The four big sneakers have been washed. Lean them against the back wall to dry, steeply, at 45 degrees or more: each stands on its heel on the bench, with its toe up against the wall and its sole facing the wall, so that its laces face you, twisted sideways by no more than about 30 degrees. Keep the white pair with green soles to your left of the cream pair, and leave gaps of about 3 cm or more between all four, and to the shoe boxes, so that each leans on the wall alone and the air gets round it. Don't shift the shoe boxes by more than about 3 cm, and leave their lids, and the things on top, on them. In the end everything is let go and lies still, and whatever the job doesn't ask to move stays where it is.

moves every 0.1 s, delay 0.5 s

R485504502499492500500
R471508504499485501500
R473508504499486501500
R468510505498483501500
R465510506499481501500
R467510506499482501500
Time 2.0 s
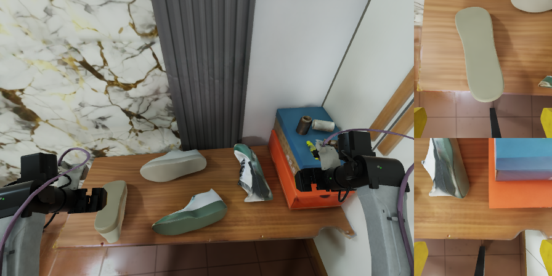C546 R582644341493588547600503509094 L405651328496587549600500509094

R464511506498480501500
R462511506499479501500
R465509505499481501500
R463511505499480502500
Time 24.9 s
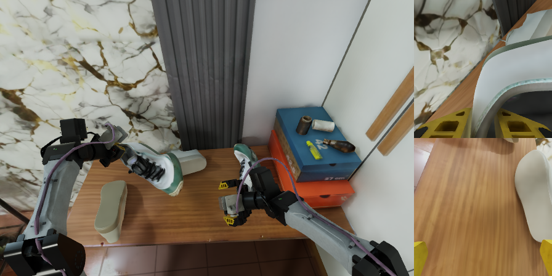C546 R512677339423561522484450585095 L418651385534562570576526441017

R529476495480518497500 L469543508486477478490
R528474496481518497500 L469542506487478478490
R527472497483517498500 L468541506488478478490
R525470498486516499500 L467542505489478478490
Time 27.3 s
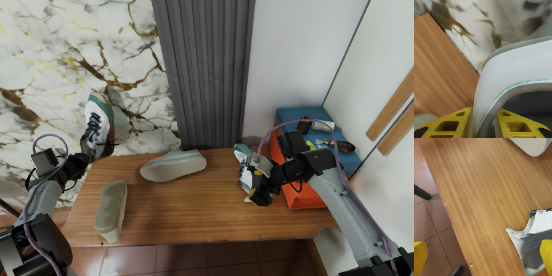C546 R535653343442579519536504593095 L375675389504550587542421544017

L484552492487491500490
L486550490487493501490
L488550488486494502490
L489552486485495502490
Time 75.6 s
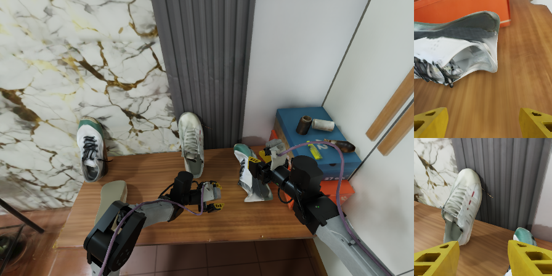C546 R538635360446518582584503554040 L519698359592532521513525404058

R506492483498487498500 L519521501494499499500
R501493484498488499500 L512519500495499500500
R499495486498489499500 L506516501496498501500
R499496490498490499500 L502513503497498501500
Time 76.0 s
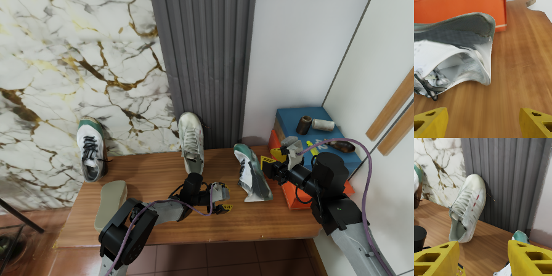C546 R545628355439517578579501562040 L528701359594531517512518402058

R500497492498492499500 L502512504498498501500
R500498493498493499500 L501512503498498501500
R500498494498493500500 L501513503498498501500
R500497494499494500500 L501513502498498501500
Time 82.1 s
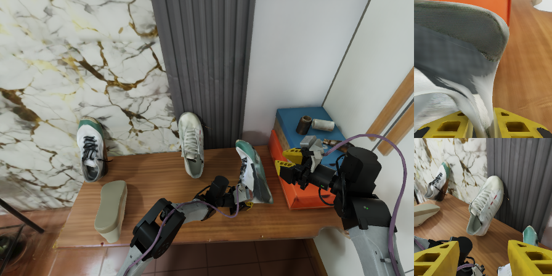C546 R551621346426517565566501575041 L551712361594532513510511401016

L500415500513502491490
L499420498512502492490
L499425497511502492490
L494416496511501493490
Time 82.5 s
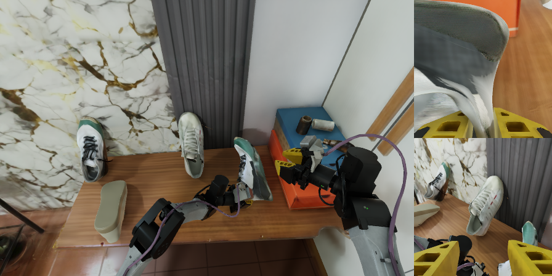C546 R551621346426517565566501575041 L551710363593531518513515402016

L480417494509496500490
L480429493507497501490
L470423493508494503490
L462424495510491506490
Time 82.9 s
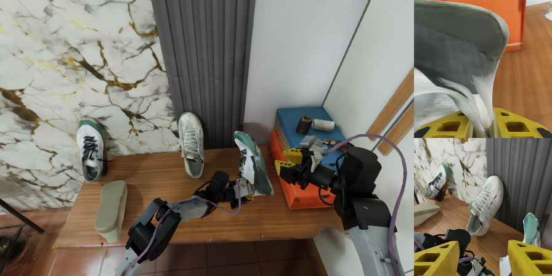C546 R551621346426517565566501575041 L551703364593530520515519403016

L451429496509488511490
L444430499509486513490
L440432501510485514490
L436439501510485515490
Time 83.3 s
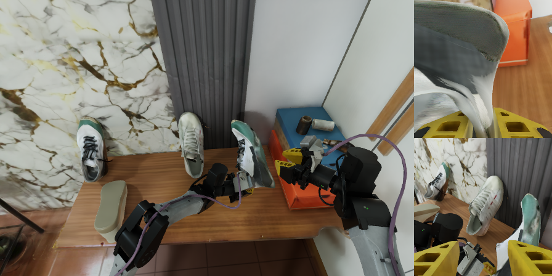C546 R551621346426517565566501575041 L547685365592530527519526405016

L434442502510485515490
L439447500509487514490
L443451498509489512490
L448454496508491510490
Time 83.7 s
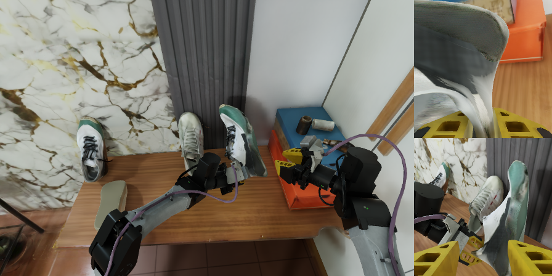C546 R551621346426517565566501575041 L534668366583538541527536411015

L464463493506495505490
L464464493506495505490
L462463493507494505490
L455460493508493506490
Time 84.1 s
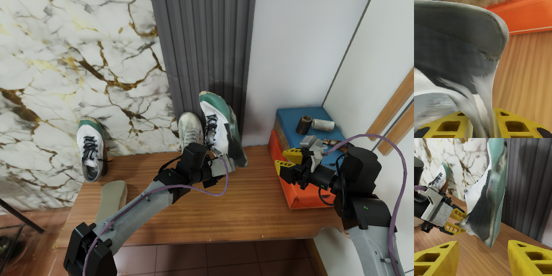C546 R551621346426517565566501575041 L514659369566550556533547418015

L465458494508494502490
L462459494509494502490
L461464494509494503490
L455468494509493506490
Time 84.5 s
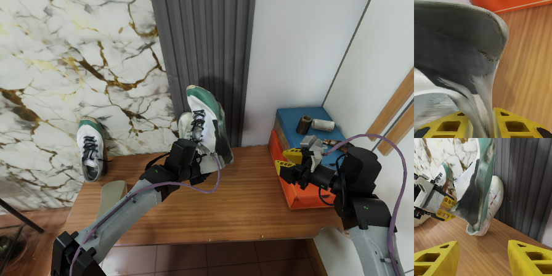C546 R551621346426517565566501575041 L502656370555557562533553422015

L465472493507494503490
L464481492506494504490
L461491492504493506490
L454497493504492508490
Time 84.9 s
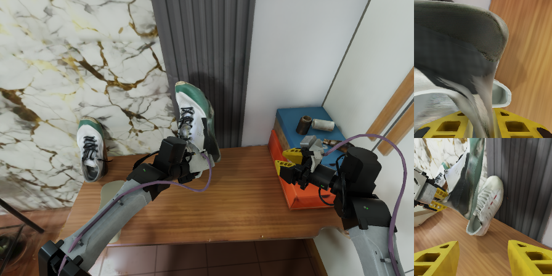C546 R551621346426517565566501575041 L490653370544560567533559426015

L465494494503493505490
L465495495504493505490
L466497495505493505490
L460501495505492507490
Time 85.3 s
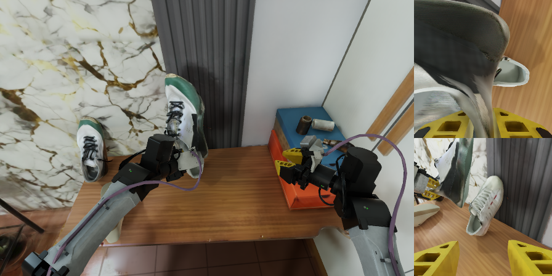C546 R551621346426517565566501575041 L478648371534559573532566432015

L470495497505493503490
L472495501506494502490
L473498501506494503490
L468507501506493504490
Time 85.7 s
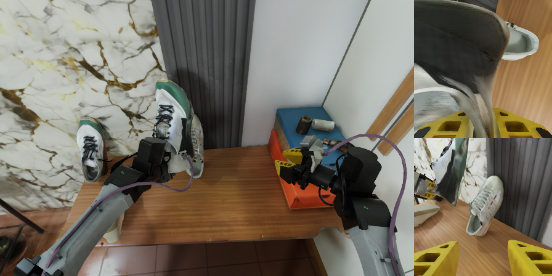C546 R551621346426517565566501575041 L467652371523563575530568433015

L476500501506494502490
L479502502506494501490
L481502504506495501490
L477511504504494502490
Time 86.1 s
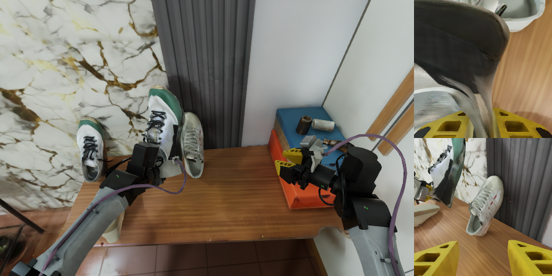C546 R551621346426517565566501575041 L454659370509567574525570433015

L482507503504495501490
L482510504504495501490
L483515507504496501490
L482521508503495502490
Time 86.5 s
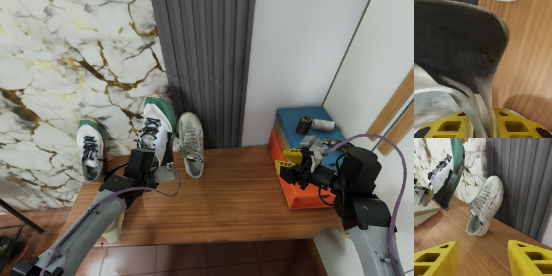C546 R551621346426517565566501575041 L445667370499569572521570432015

L481523507502495502490
L485520507503495501490
L489515507504496500490
L491509507505496499490
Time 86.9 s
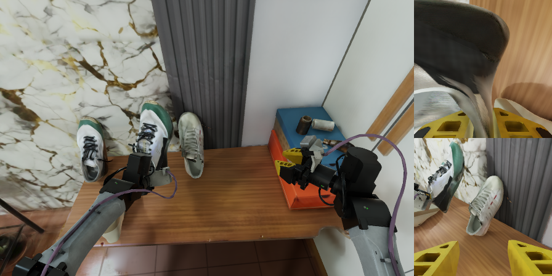C546 R551621346426517565566501575041 L439673369492571570519570431015

L495502507506497497490
L495501506505497496490
L496502505505497496490
L496504504504497496490
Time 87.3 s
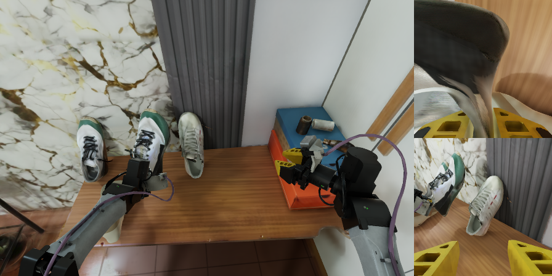C546 R551621346426517565566501575041 L431684369484572567515569429015

L496506503503497497490
L496507503503497497490
L496506503503496496490
L497503502504496496490
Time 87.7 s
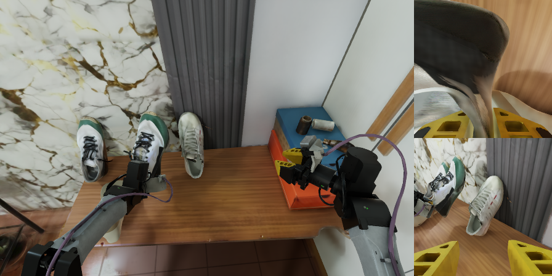C546 R551621346426517565566501575041 L429686370482572567513570430015

L498500502504496495490
L499498502504497495490
L500497503505497495490
L500498502504497495490
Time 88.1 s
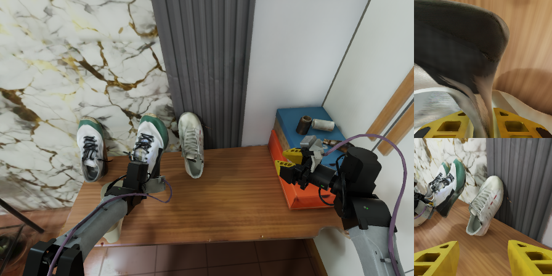C546 R551621346426517565566501575041 L427689371480572567512569429015

L500498502504497495490
L500498501503497495490
L501497501503498495490
L502496501503499496490
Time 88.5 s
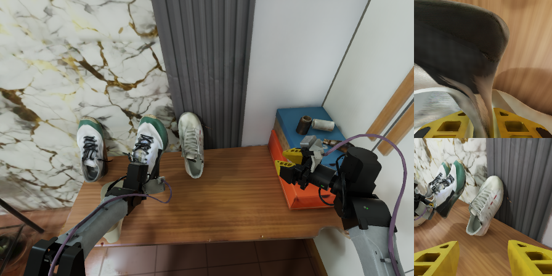C546 R551621346426517565566501575041 L427690371479572567512569429015

L502496500502500497490
L502496500
L502495500
L501495500
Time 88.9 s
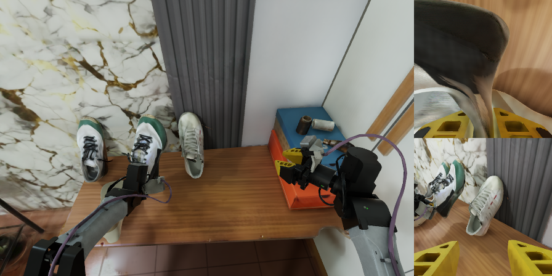C546 R551621346426517565566501575041 L426690371479571567514570430015

L500495500
L500496500
L500496500
L500497500
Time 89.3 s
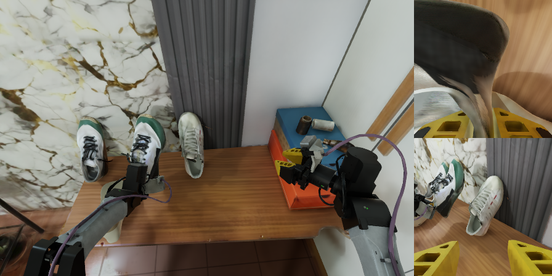C546 R551621346426517565566501575041 L426691371480571568517571431015

hold
hold
hold
hold
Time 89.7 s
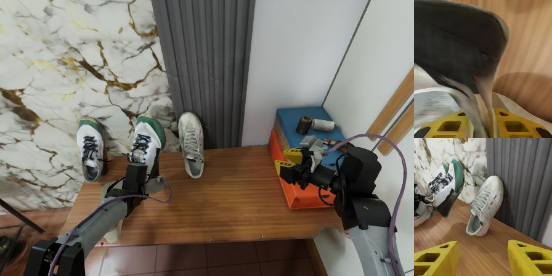C546 R551621346426517565566501575041 L427690371481570568517571432015

L500494513501497497490
L500488525503493493490
L500492539506492490490
L499505547508491489490
L499519538505493491490
L500531533503496493490
L502532533503497494490
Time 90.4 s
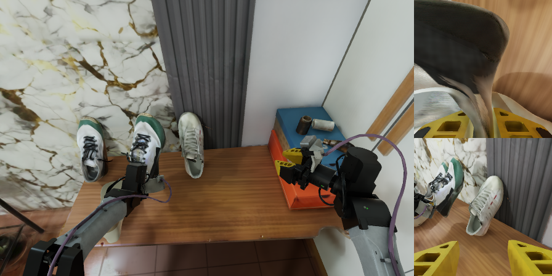C546 R551621346426517565566501575041 L427688372481570569518572433015

L502530527502498496490
L502530520498499497490
L502526511496500499490
L502523506494501499490
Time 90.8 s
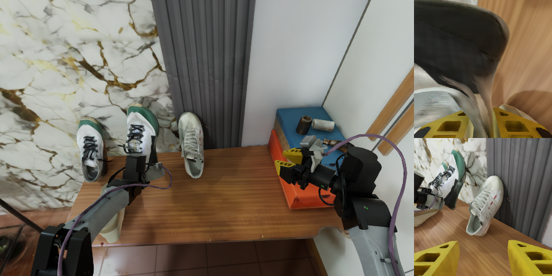C546 R551621346426517565566501575041 L425688383481566573529575440015

L501521503493501500490
L501522501492500500490
L500524501492500500490
L500527501492500500490
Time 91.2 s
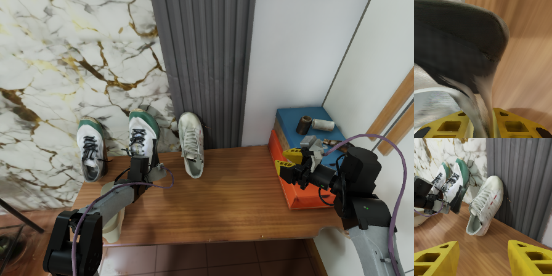C546 R551621346426517565566501575041 L425698388481568571532573439015

L500524500493500500490
L500520501494500500490
L500513504493500501490
L500510507491500501490
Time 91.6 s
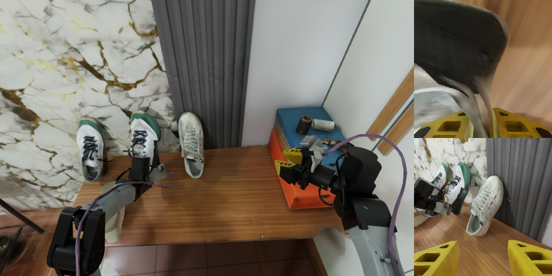C546 R551621346426517565566501575041 L425701388482570569533571437015

L500509508489500501490
L500511507489500501490
L499514504488501502490
L499519499489501502490
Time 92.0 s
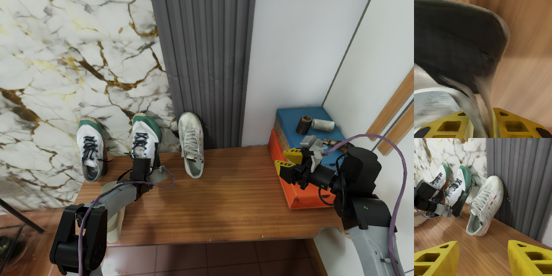C546 R551621346426517565566501575041 L425704388482572567532569435015

L498521496490501501490
L498521494491501501490
L499519496492501501490
L499518497493501502490
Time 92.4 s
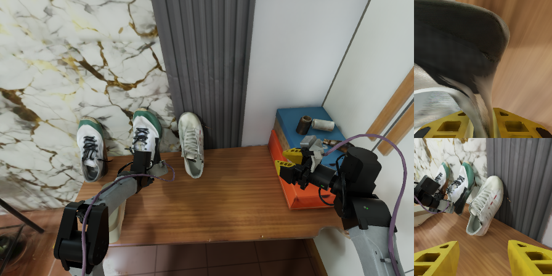C546 R551621346426517565566501575041 L425701392482573566533568434015

L500517498494501502490
L500515498495501501490
L500510498496500501490
L500505499
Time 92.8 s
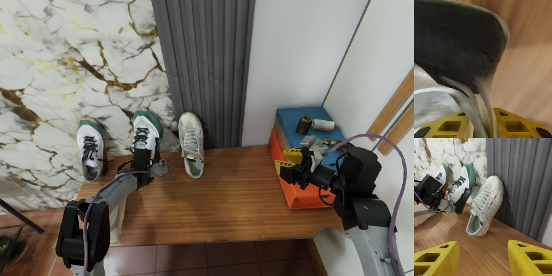C546 R551621346426517565566501575041 L425701392482576563533565431015

L500505499
L500504498
L501504498
L501503498
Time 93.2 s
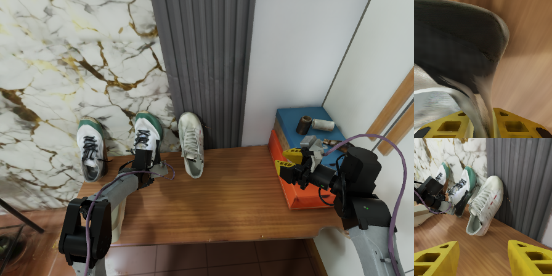C546 R551621346426517565566501575041 L425705392482578560532563429015

L501502498
hold
hold
hold
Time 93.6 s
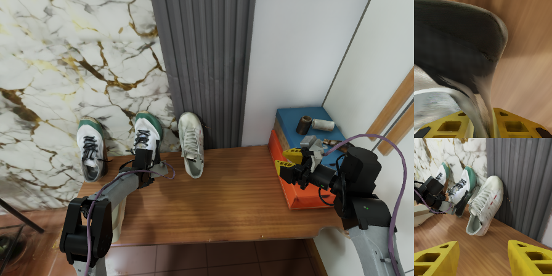C546 R551621346426517565566501575041 L425705392482578559532562428014

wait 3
L500502500500500500535
L499503501500499500535
L499503501500499500527
L499505499
L499508497
L499509496
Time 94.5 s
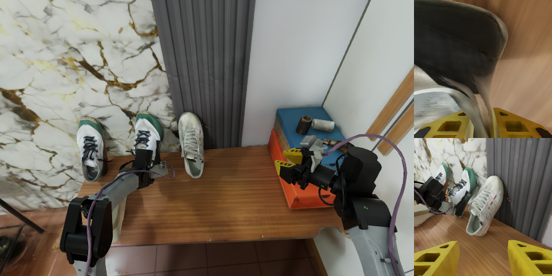C546 R551621346426517565566501575041 L425705392482579559532561428018

L499509495497499500500
L498510495497499500500
L498510495497499500500
L499509495497499500500
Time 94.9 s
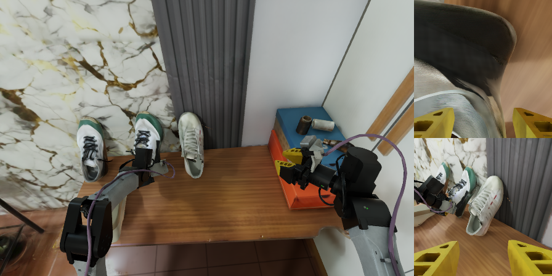C546 R551621346426517565566501575041 L425704393482577561532563430048

L499509495497499500500
L499507495
L499506496
L499504496
L499504496
L499504497
L500503497
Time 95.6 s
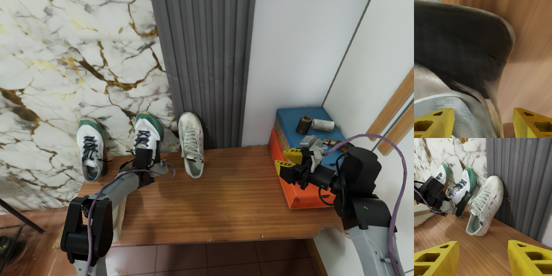C546 R551621346426517565566501575041 L425705393482578560532563429048

L500502498
L500502499
hold
hold
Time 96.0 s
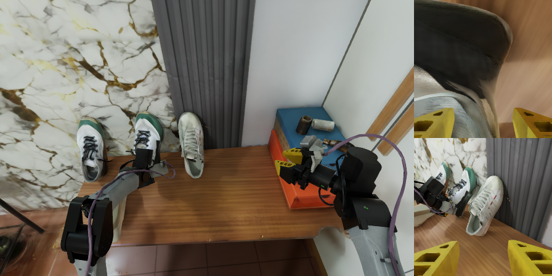C546 R551621346426517565566501575041 L425705393482578560533562429048

hold
L502495496
L503490492
L504481485
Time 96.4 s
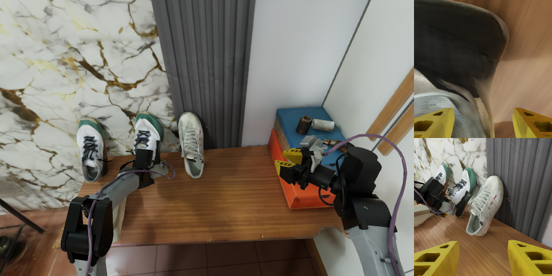C546 R551621346426517565566501575041 L425706392481579559533561428048

L505470481
L506456474503498498500
L505447470504495496500
L498454470502489493500
L491465471501484490500
L485479473498480488500
L483485474497478486500
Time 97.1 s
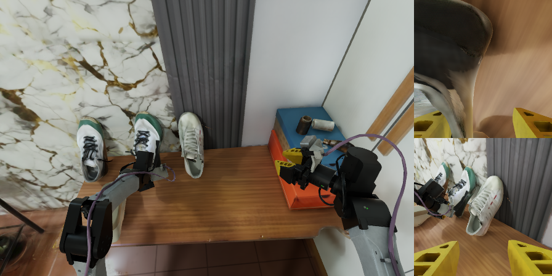C546 R551621346426517565566501575041 L425707387481581555533559426048

L480485474497476485540
L479482476499474484540
L481478477500474484527
L483476479501475483507
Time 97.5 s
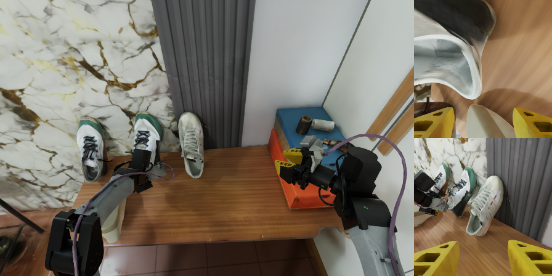C546 R551621346426517565566501575041 L425696379480581554544557430048

L484476480502475483500
L484475480502474483500
L485474481502474484500
L486474481502475484500
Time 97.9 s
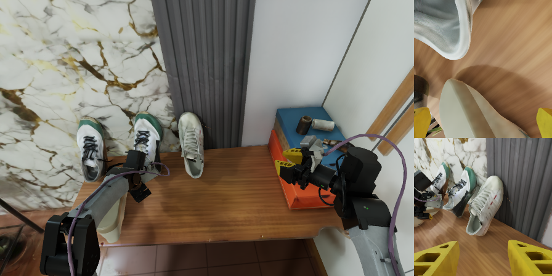C546 R551621346426517565566501575041 L419698371477587543565547440089

L486475480502475484500
L487476479501475484500
L487476480501475484500
L488476480501475485500
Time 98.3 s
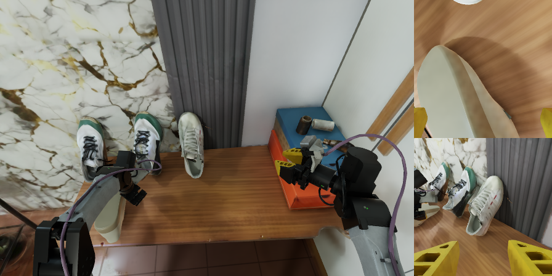C546 R551621346426517565566501575041 L413698363479591535584535458094

L489476480501475485500
L490476481501477486500
L494477486503482489500
L495477488503485490500
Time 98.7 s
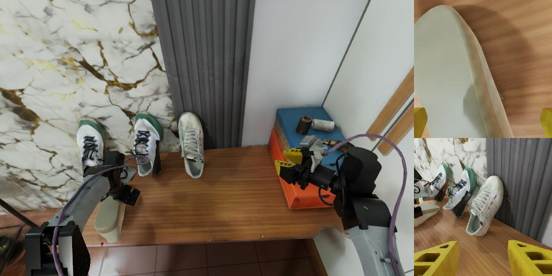C546 R551621346426517565566501575041 L408697355483595527596522481094

L497478490503487492500
L496479490503488492500
L497479493503490494500
L497478493504491494500
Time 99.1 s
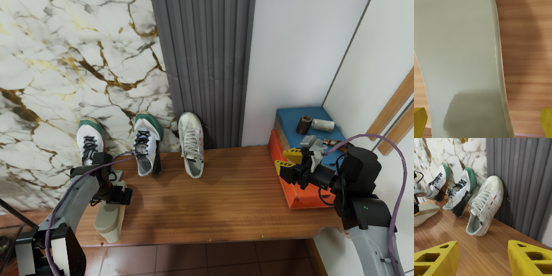C546 R551621346426517565566501575041 L404696349489597520599510506094

L497478494504491494500
L496478493504491494500
L497479495504493496500
L499479497505496497500
